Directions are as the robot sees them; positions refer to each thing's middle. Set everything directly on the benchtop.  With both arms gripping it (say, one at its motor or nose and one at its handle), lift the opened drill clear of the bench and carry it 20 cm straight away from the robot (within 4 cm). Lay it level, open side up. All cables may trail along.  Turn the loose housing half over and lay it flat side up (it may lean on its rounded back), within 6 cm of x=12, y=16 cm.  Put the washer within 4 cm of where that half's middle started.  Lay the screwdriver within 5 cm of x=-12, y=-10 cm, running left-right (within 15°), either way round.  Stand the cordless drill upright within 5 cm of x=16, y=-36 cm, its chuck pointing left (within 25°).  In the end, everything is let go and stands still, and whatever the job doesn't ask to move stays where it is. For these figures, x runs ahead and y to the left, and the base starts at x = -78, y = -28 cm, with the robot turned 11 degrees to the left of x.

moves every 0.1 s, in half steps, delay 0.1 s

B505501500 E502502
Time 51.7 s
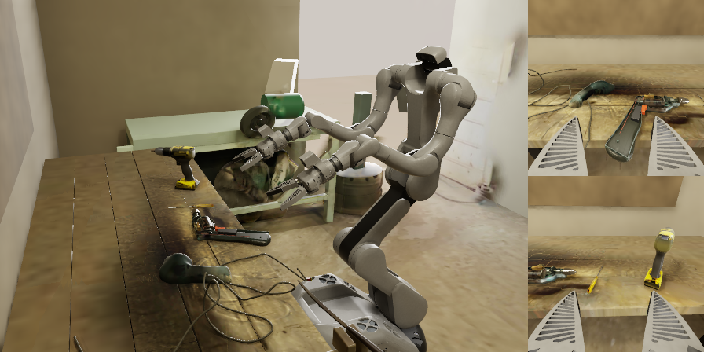C520 R470672755415544470467501594119e621649798 L510668644415543468465499594119e661649689 E500530

B510503500
B514504499
B518505499
B520507499
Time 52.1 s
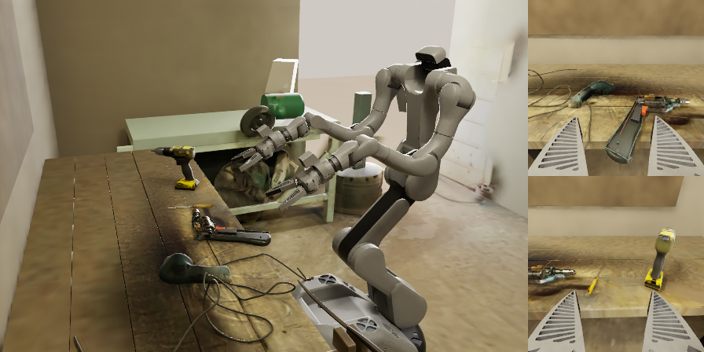C520 R468672754416544470467501594119e619649797 L508668643415543468465499594119e659649688 E500530

B520507499
B521508499
B521508499
B521508499
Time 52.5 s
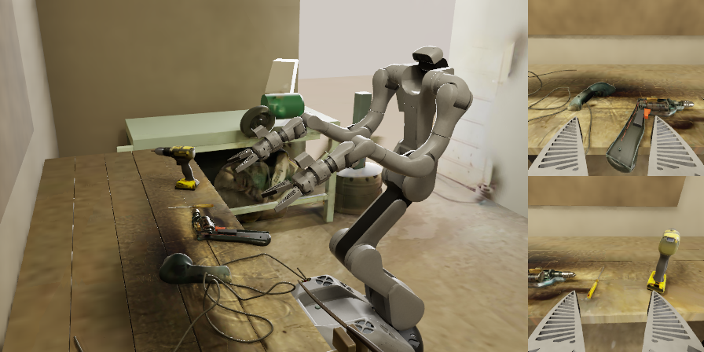C520 R464672751416544470467501594119e616649794 L504668640415543468465499594119e655649685 E500530

B521508499
B521507499
B520507498
B520507498
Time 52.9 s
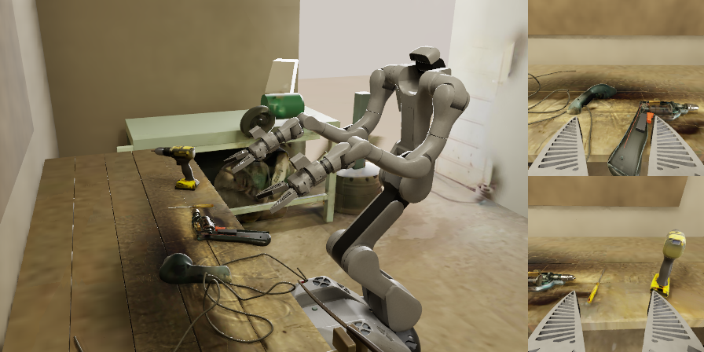C520 R460672749415544470467501594119e612649791 L500668638415543468465499594119e651649682 E500530

B520508498
B521508499
B521508499
B521508499
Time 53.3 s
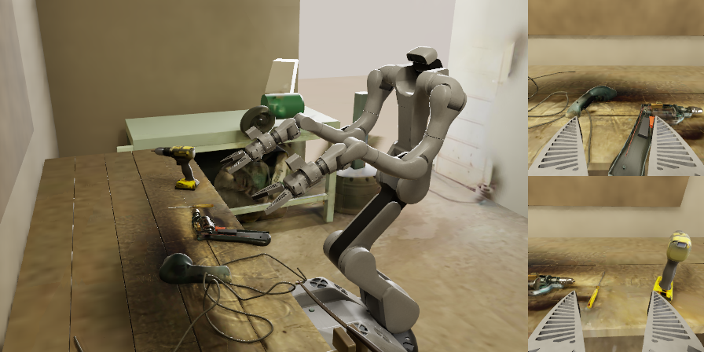C520 R456672746415544471467501595119e608649788 L496668635415543469465499594119e647649679 E500530

B521508498
B521507498
B521507499
B521507499
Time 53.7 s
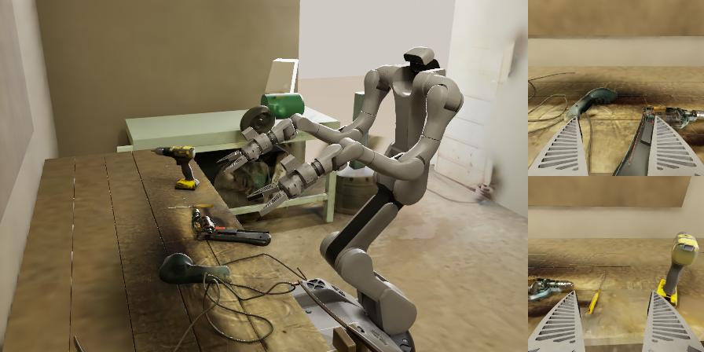C520 R452672744415544471468501595119e604649785 L491668632415543469465499594119e643649676 E500530

B520508499
B520508498
B520508498
B521508498
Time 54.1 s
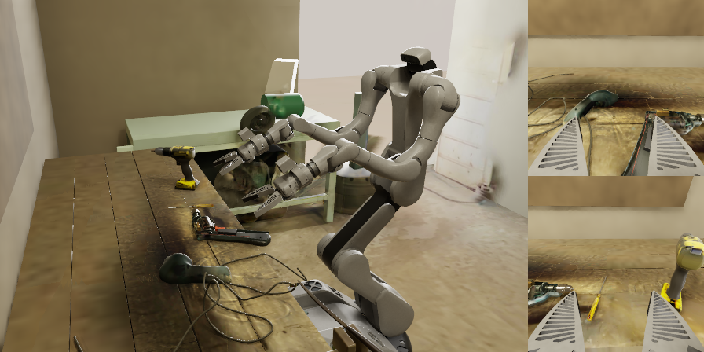C520 R448672741415544471468501595119e600649783 L488668630415543469465499594119e639649673 E500530

B521508499
B521508499
B521507499
B521507498
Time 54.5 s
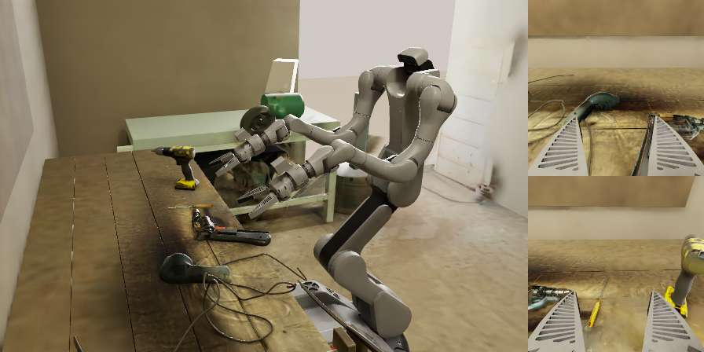C520 R444672739415544471468501595119e596649780 L483668627415543469466499594119e635648670 E500530

B521507498
B520508498
B520508499
B520508499
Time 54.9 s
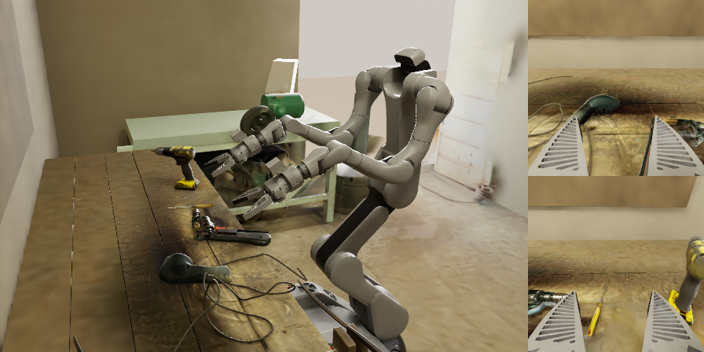C520 R440672736415544471468501595119e592649776 L478668624415543470466499594119e630648667 E500530

B521508499
B521507498
B521507498
B521507498
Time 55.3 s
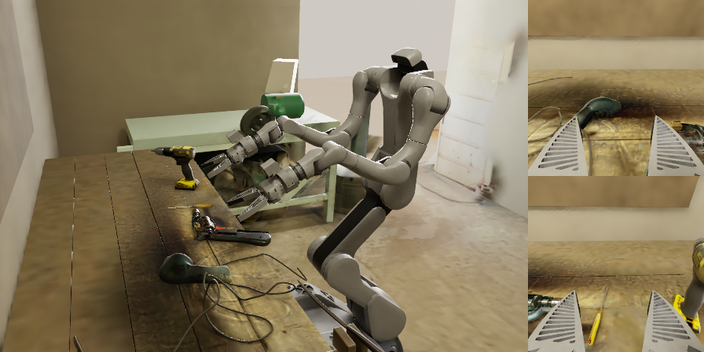C520 R436672734415544472468501595119e589649774 L475668622415543470466499594119e626648664 E500530

B521508499
B521508499
B521508499
B520508498
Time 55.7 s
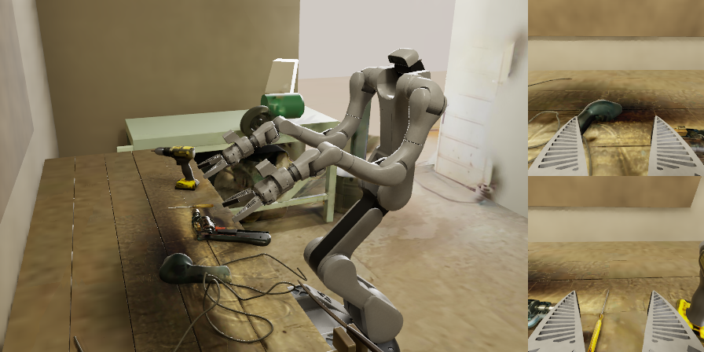C520 R432672731415544472469501595119e585649771 L470668620415543470466499594119e622648661 E500530

B520508498
B520508498
B520508499
B521507499
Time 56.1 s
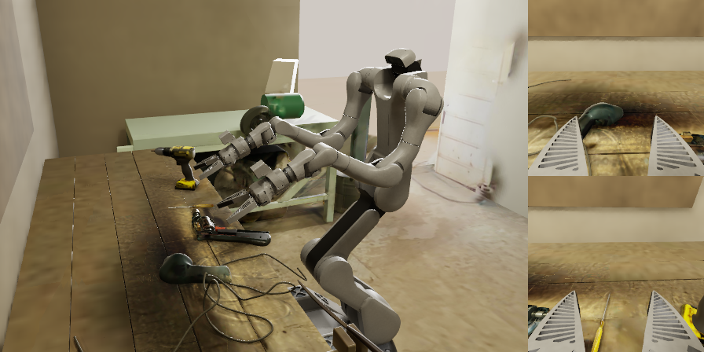C520 R428672729415544472469501595119e581649768 L466668617415543470467499594119e618648658 E500530

B521507499
B521507498
B521508498
B521508498
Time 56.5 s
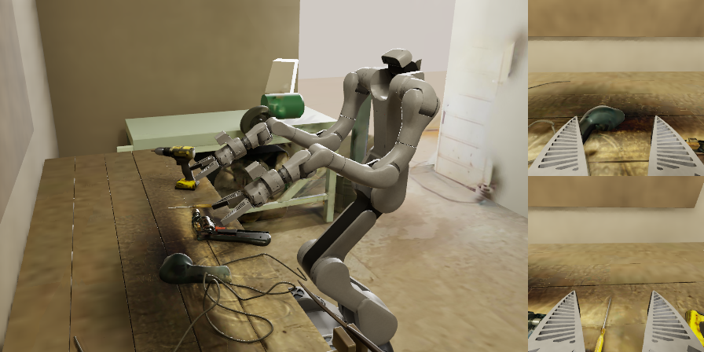C520 R424672726415544472469501595119e577649765 L462668614415543470467499594119e614648656 E500530

B521508499
B521508499
B520508499
B520508498
